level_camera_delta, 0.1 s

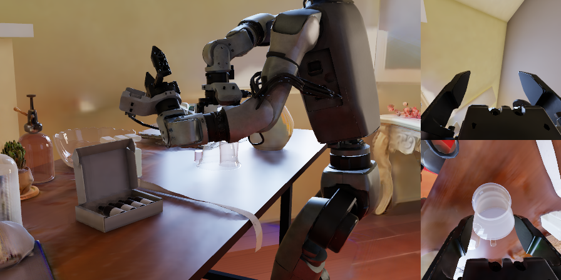R 21 205 1040, 3 99 -11, -96 0 -27, 61. L -122 54 1021, -34 -74 58, 26 -66 -71, 81. Camera 308, 0 21 98, 100 -1 0

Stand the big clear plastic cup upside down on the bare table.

R499502503501500501484 L500500500500500500501
